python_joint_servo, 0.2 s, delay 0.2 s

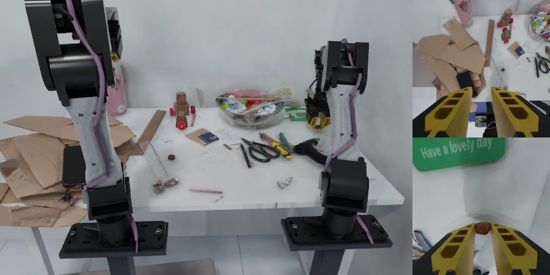R joints -16 147 132 -75 0 -12, 478 -364 23, 1 0 -100, -6 -100 0, 22. L joints 12 78 99 -83 6 12, 282 274 316, 48 0 -88, -2 -100 -1, 30. Camera -477 65 509, 88 -4 -48, -4 -100 0
right.servo_j([-0.275, 2.573, 2.312, -1.301, -0.004, -0.211])
right.gripper.move(0.022)
left.servo_j([0.211, 1.365, 1.719, -1.441, 0.099, 0.207])
left.gripper.move(0.030)

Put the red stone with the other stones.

right.servo_j([-0.114, 2.179, 1.800, -1.192, -0.006, -0.164])
right.gripper.move(0.012)
